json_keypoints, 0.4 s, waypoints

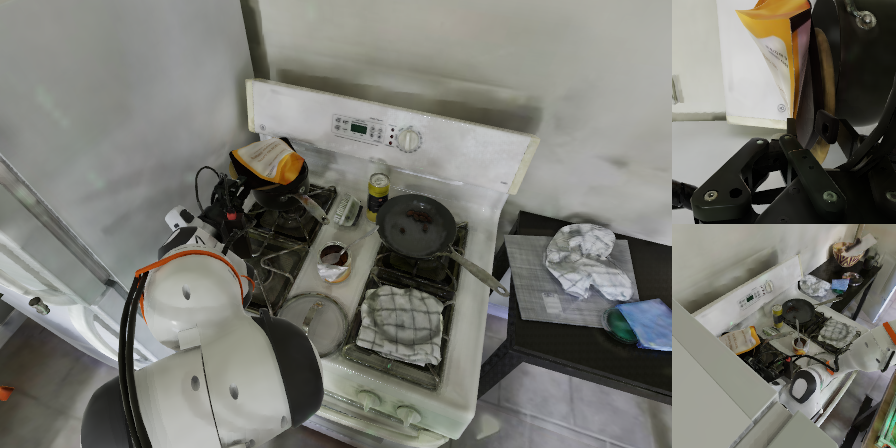R 708 412 143, 100 -4 -7, -7 1 -100, 42. Camera 152 -8 816, 59 18 -79, 29 -96 0
{"arm": {"points": [588.3, 416.9, 152.1, 710.2, 411.8, 174.3, 705.6, 412.2, 112.1]}}

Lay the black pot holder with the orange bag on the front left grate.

{"arm": {"points": [586.6, 403.9, 149.3, 708.6, 399.7, 171.4, 703.9, 400.1, 109.2]}}
